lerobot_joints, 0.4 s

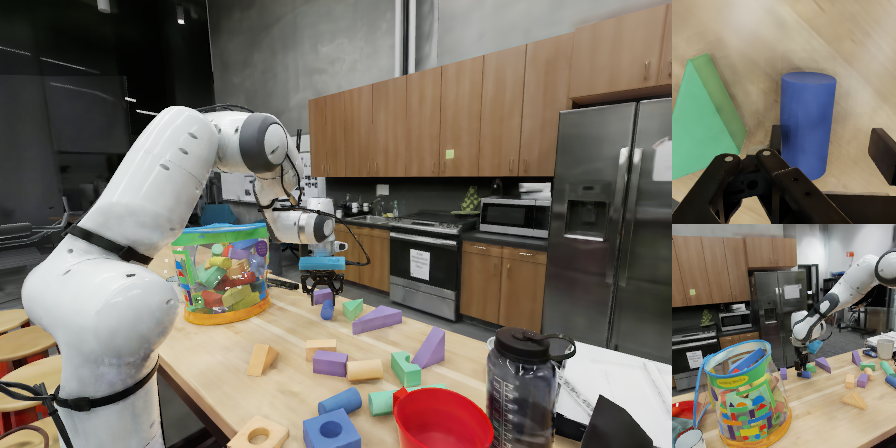R joints -2 34 11 -101 -8 135 -15, 657 93 40, 0 1 -100, -46 89 1, 66. Camera -178 -470 452, 85 51 -15, 51 -86 -3
{"j1.pos": -2.0, "j2.pos": 34.1, "j3.pos": 11.0, "j4.pos": -100.8, "j5.pos": -7.7, "j6.pos": 134.7, "j7.pos": -14.6, "grip.pos": 75}

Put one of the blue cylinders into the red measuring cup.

{"j1.pos": -1.6, "j2.pos": 36.3, "j3.pos": 10.3, "j4.pos": -101.1, "j5.pos": -8.6, "j6.pos": 137.0, "j7.pos": -13.0, "grip.pos": 74}
